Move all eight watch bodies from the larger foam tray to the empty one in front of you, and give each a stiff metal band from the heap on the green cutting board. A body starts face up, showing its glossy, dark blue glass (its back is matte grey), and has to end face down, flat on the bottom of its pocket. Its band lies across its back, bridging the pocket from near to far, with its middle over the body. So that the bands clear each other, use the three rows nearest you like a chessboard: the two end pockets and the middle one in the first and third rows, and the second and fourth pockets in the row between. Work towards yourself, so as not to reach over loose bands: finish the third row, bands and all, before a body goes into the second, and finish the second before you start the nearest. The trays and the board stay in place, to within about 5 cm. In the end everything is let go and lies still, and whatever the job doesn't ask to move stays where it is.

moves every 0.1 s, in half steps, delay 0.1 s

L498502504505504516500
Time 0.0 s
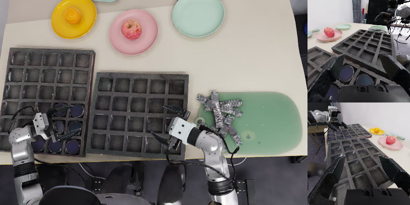C575 R475687284413524543543494590082e520683220 L407693287588525540542498409082e381681225

L494504506510506529500
L494504508512510541500
L495504510515512543500e478466509
L495502512515514543476e477460511
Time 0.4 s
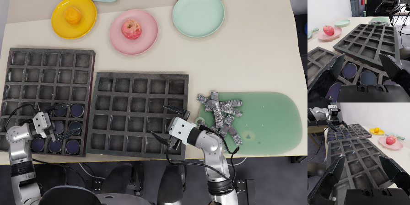C575 R475687284413524543543494590082e520683220 L405694288583540538537511408082e379678226

L495502510513516543476
L499502510512518539486
L493504510512518541500
L491504513510520541500
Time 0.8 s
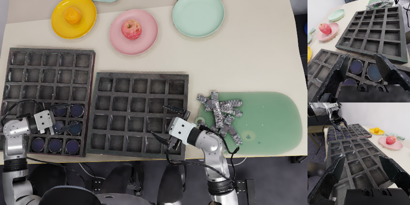C575 R475687284413524543543494590082e520683220 L404695290575557534523526406058e376672229

L489502511508520542500e489462523
L489504511506520542500e491460523
L486506509506522542500
L491508511506524538500
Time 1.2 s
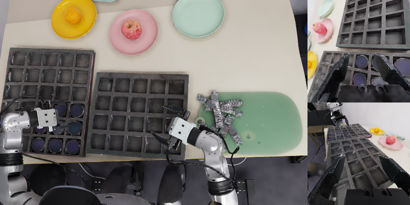C575 R475687284413524543543494590082e520683220 L403695292563573528502534406058e376667234

L486508509504524540500
L484508509502524540500
L484506509502524540500e504468528
L484506509500524538500e506466530
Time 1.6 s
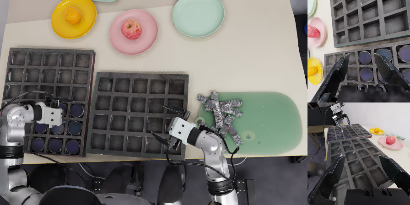C575 R475687284413524543543494590082e520683220 L401695294549585522480535409058e377663239

L486510507498526538500
L488512505496528536500
L488510507496528536500
L486508507496528536500
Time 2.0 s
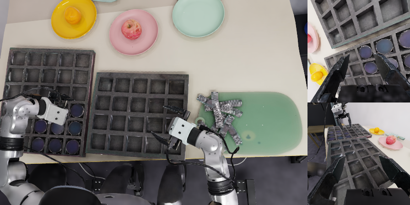C575 R475687284413524543543494590082e520683220 L400696295532594514457527414058e379659244

L488508507494528536500e516474531
L488508505492530537500e518470531
L488512501490530535500
L490518499488530533500
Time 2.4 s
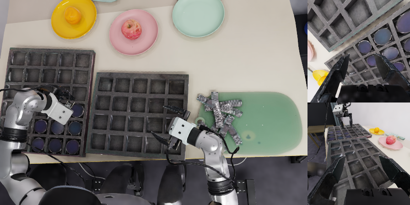C575 R475687284413524543543494590082e520683220 L398697296514599506438513423058e382656250

L490514501488530533500
L492516502493520522500
L492520502497508512500
L496522502
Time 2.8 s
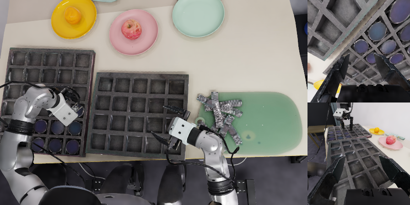C575 R475687284413524543543494590082e520683220 L397700296500600499427500432058e385654253

L498518504e502488504
L500514504e502484504
L498514502
L500516502
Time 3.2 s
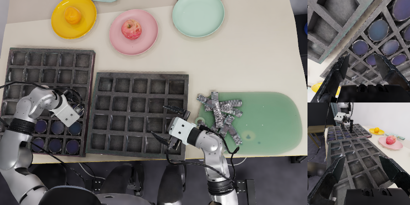C575 R475687284413524543543494590082e520683220 L397704295499600499426498433058e385654253

L500508506502500500500
L500504506
L498500506
L498498504
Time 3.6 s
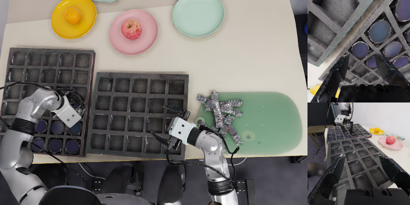C575 R475687284413524543543494590082e520683220 L397705296499600499426499433058e385654254

L500498504
L500496504
L498496504e502490504
L500496504
hold
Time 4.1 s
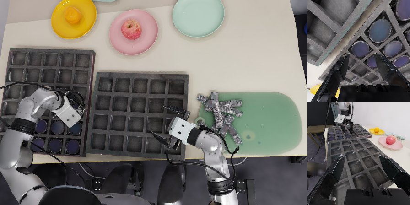C575 R475687284413524543543494590082e520683220 L397705296499600500426499433058e385654254

hold
hold
hold
L500518502
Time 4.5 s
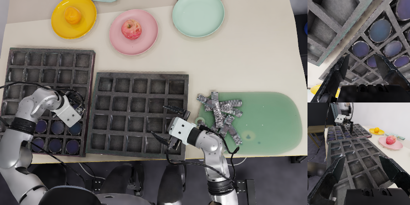C575 R475687284413524543543494590082e520683220 L397705296499600499426499433058e386653254

L500538504
L498542502
L496536500
L496522500
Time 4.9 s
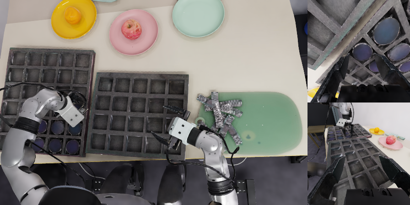C575 R475687284413524543543494590082e520683220 L397710297500600500427500432058e386655255

L498516498
L498512498
L498512496
L498512496498500502479
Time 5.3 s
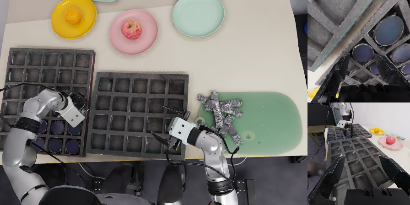C575 R475687284413524543543494590082e520683220 L398711297500600501426501433057e387656255

L498512496498500502479
L498508494496500502488
L498508496496500500490
L498508496498500500490
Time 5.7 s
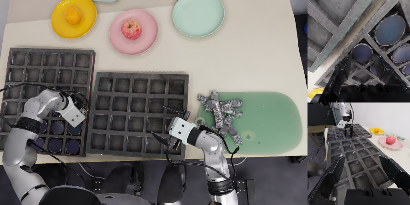C575 R475687284413524543543494590082e520683220 L398711297500600500426500433047e387656255

L498508496498500500490
R496498500492498504500 L498486496
R490496501484494509500 L498466496
R486494503479492513500 L506460496499500482490
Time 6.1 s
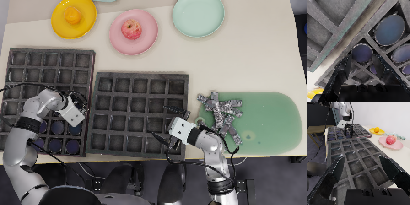C575 R474686284412523542542498591082e520683221 L397710296499600499426499432047e387655255

R486494501477492513500 L518460499502500464490
R486496501477492513483 L530464498501500454490e494486496
R486494501477490513483 L536464496501500452490e496488496
R486494503477490513490 L548464493499500452490
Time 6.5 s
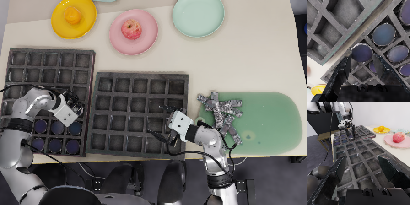C575 R471685284408521534537513592066e520683225 L400704296521598499429515431047e385654254

R486494501477490511500 L555464489499500450490
R486494501477492511500 L565460488499500450490
R484494501477490511500 L569458488501500450490
R484492503477490511500 L579456487501500450490
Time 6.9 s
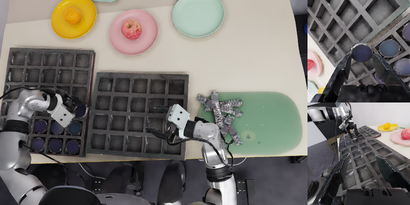C575 R469685285405518527531527591065e519682229 L410699294548588498436533431047e384654252

R484492503477490513500 L581456485501498450490
R484492501475490513500 L585456485501498450490
R486492501475490513500 L587454485501500450490
R486492501477490513500 L585456485501500450490
